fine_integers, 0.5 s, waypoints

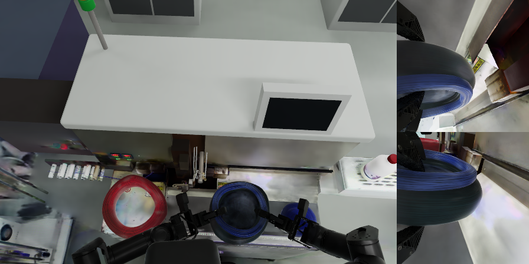R 330 -301 70, 48 70 -53, -11 -56 -82, 89. L 343 -146 68, 38 -74 -56, 3 -59 81, 86. Camera 75 -40 1342, 47 -1 -88, -2 -100 -1
33002,-30050,7032,-21340,4015,-4810,8900,34290,-14578,6811,21748,2470,4124,8577

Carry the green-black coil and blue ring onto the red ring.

32348,-29816,9906,-21309,4049,-4862,4768,33665,-14467,9794,21747,2459,4134,4473
